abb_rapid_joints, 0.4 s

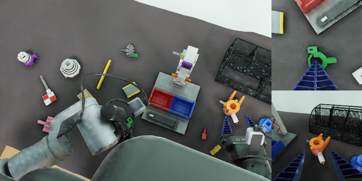R joints 5 -38 25 -96 -39 -2 -101, 411 -208 58, 87 36 -33, 39 -92 1, 62. L joints -2 23 -31 -123 13 87 84, 260 119 20, 26 -17 -95, -55 -84 -1, 0. Camera 114 21 892, 30 12 -95, 36 -93 0
T_ROB_R: MoveAbsJ [5.0,-37.7,25.3,-96.0,-38.6,-1.5,-100.5], vmax, fine, tool0;
T_ROB_R: g_MoveTo 62.3;
T_ROB_L: MoveAbsJ [-2.0,23.2,-30.6,-122.7,13.1,87.3,84.0], vmax, fine, tool0;
T_ROB_L: g_MoveTo 0.0;

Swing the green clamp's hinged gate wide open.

T_ROB_R: g_MoveTo 62.2;
T_ROB_L: MoveAbsJ [-2.2,22.9,-30.8,-121.4,12.9,86.4,84.1], vmax, fine, tool0;
T_ROB_L: g_MoveTo 21.8;
